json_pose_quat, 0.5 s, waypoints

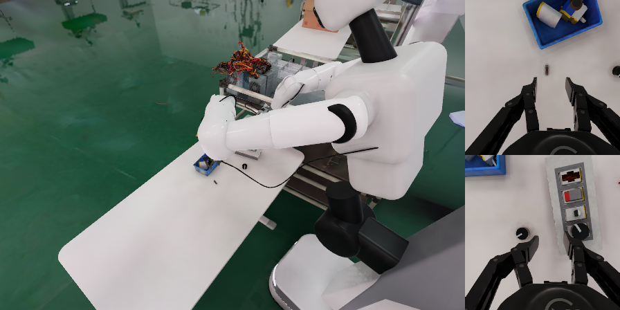R 465 -37 111, 31 16 -94, 21 -97 -9, 39. L 477 222 142, 24 -7 -97, -16 -99 3, 43. Camera -136 689 997, 50 -49 -71, -69 -72 0
{"right": {"position": [0.465, -0.037, 0.111], "rotation": [0.064, -0.979, -0.098, -0.166], "gripper": 0.039}, "left": {"position": [0.477, 0.222, 0.142], "rotation": [0.026, 0.989, -0.076, 0.125], "gripper": 0.043}}

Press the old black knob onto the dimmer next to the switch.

{"right": {"position": [0.440, 0.014, 0.063], "rotation": [0.101, -0.894, -0.386, -0.203]}}
